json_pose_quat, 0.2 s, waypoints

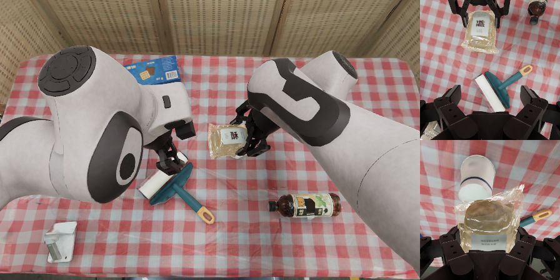R 534 -71 140, -17 52 -84, -96 -27 2, 69. L 457 69 279, 11 -24 -96, -95 -31 -3, 85. Camera 253 -19 860, 35 2 -94, 8 -100 1
{"right": {"position": [0.534, -0.071, 0.140], "rotation": [0.164, -0.763, 0.580, 0.234], "gripper": 0.069}, "left": {"position": [0.457, 0.069, 0.279], "rotation": [0.068, 0.803, -0.582, 0.115], "gripper": 0.085}}

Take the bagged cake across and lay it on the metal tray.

{"right": {"position": [0.525, -0.050, 0.151], "rotation": [0.171, -0.791, 0.525, 0.263]}, "left": {"position": [0.486, 0.030, 0.265], "rotation": [0.091, 0.821, -0.546, 0.137]}}
